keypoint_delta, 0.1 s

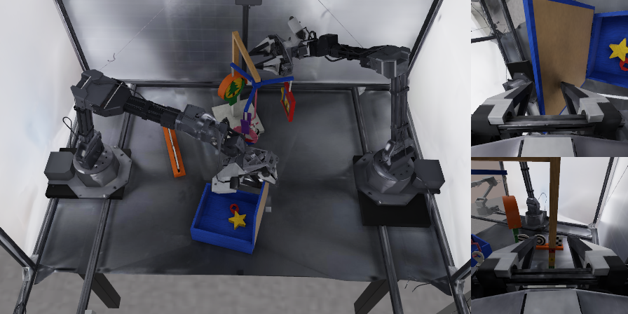R 64 944 1038, -95 -1 -31, -30 -4 95, 50. L 86 962 580, 59 79 -18, -74 62 26, 46. Camera 1206, 0 82 57, 100 0 0

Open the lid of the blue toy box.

R500500500501501496499500505 L536497493485507502496506501
